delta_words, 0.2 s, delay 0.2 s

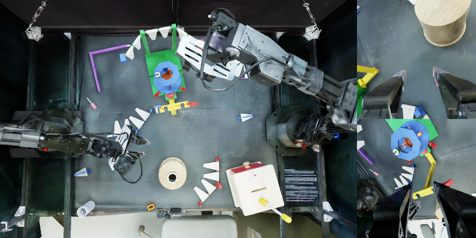R 48 558 182, -28 96 7, 89 28 -36, 30. L -105 745 -38, 72 68 -12, -43 31 -85, 40. Camera 857, 2 100 9, 100 -2 0

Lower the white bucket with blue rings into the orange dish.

R right 8 near 4 tipaway 2 ccw 5 L left 13 up 4 near 24 tipaway 1 cw 4 tipleft 3 open 6
